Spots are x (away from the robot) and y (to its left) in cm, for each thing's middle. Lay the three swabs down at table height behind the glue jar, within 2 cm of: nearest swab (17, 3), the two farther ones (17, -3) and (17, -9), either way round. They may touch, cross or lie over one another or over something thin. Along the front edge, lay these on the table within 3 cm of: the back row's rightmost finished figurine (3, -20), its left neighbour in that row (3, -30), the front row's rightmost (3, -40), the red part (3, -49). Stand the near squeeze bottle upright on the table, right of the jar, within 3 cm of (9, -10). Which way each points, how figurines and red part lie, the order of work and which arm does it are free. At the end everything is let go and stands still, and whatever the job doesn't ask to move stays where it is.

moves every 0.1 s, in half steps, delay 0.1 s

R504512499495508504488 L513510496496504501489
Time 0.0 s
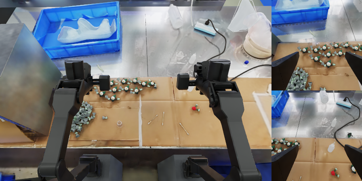C561 R562642345499562578600499502087 L449648345501568573600500499087

R507526496490516507489 L529522492490508503489
R520556490480536516490 L560546478481518508490
R529580485472550525492 L585564471474526512489
R536600481463562530487 L606582463468530513488
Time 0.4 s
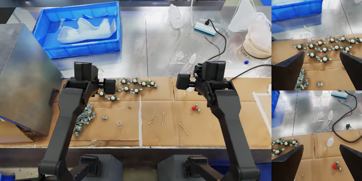C561 R565649344507570571599506485065 L458654341505574567599503490064

R538606479460568533492 L614586461467532514492
R538612479458572533486 L617588459465534514487
R538612479460572533493 L617588458463534517492
R537612477460570533488 L617586458465534516485
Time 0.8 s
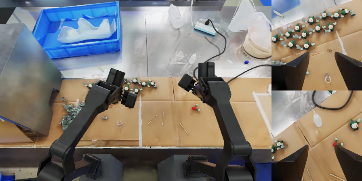C561 R572671340517589542577515438045 L480670333510589545594508465043

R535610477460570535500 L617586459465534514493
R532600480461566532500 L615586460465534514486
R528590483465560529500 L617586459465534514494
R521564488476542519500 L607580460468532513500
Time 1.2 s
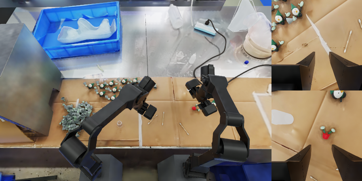C561 R579692335508599509537506407038 L503687324506598520582507443022

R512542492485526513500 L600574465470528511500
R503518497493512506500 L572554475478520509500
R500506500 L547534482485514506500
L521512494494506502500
